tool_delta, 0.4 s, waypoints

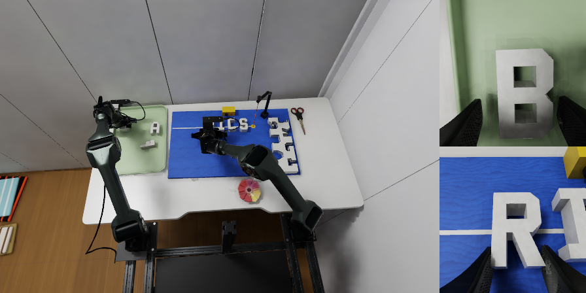R -48 1022 636, -1 70 72, 100 -2 3, 41. L -476 1029 671, -4 96 28, 100 2 8, 61. Camera 1057, 0 88 47, 100 0 0

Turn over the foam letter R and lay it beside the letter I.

R500500503501500502480 L496503504498500499495
